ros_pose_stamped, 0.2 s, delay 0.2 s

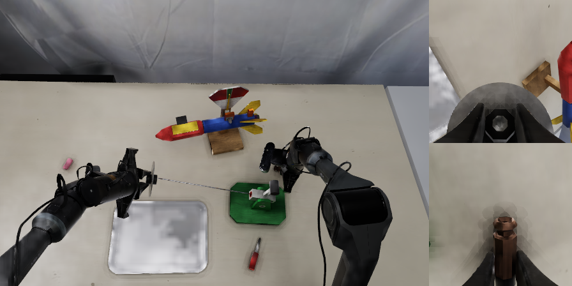R 402 -271 18, 20 -6 -98, 94 -25 21, 17. L 320 136 148, 49 -41 -77, 80 -16 58, 23. Camera -4 -3 926, 48 -5 -88, -2 -100 4
right_pose: {position: {x: 0.4022, y: -0.2715, z: 0.0177}, orientation: {x: 0.790, y: 0.605, z: 0.062, w: 0.083}}
right_gripper: {position: 0.0166}
left_pose: {position: {x: 0.3197, y: 0.1357, z: 0.1484}, orientation: {x: 0.757, y: 0.561, z: 0.079, w: 0.327}}
left_gripper: {position: 0.0235}

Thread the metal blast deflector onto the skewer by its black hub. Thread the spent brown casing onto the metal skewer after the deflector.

right_pose: {position: {x: 0.4021, y: -0.2715, z: 0.0176}, orientation: {x: 0.790, y: 0.605, z: 0.062, w: 0.083}}
right_gripper: {position: 0.0000}
left_pose: {position: {x: 0.3142, y: 0.1128, z: 0.1374}, orientation: {x: 0.764, y: 0.557, z: 0.065, w: 0.319}}
left_gripper: {position: 0.0000}
